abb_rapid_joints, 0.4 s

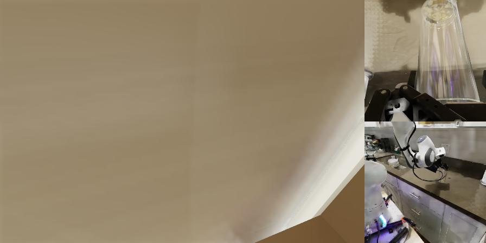R joints 33 2 -46 -152 -35 198 26, 568 -43 124, 67 0 -74, 0 100 0, 87. Camera 294 -947 997, 14 81 -58, 99 -17 0
MoveAbsJ [32.6,1.5,-46.3,-151.6,-35.2,198.0,26.1], vmax, fine, tool0;
g_MoveTo 87.3;

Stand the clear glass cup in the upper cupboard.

MoveAbsJ [31.5,2.7,-45.7,-150.4,-36.3,198.0,28.2], vmax, fine, tool0;
g_MoveTo 87.6;
